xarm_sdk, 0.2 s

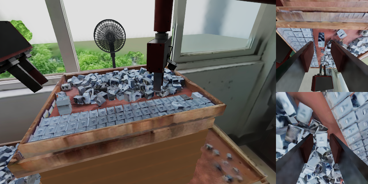R 466 -164 23, 0 1 -100, -85 52 1, 33. L 442 176 84, 1 -41 -91, 100 5 -1, 33. Base. Head -14 30. Camera 85 -11 223, 85 -18 -49, -22 -97 -2
right.set_servo_cartesian([465.6, -164.0, 22.7, 179.5, 0.4, -121.7])
right.set_gripper_position(304)
left.set_servo_cartesian([442.0, 176.4, 83.6, -179.6, 24.5, 92.8])
left.set_gripper_position(306)
base.move(0.0, 0.0, 0.0)
head.move(-14.0, 29.9)

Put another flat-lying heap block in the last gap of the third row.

right.set_servo_cartesian([465.6, -163.7, 18.7, 179.5, 0.5, -121.6])
right.set_gripper_position(240)
left.set_servo_cartesian([442.2, 176.4, 83.4, -179.6, 24.5, 92.9])
left.set_gripper_position(303)
head.move(-14.0, 29.8)
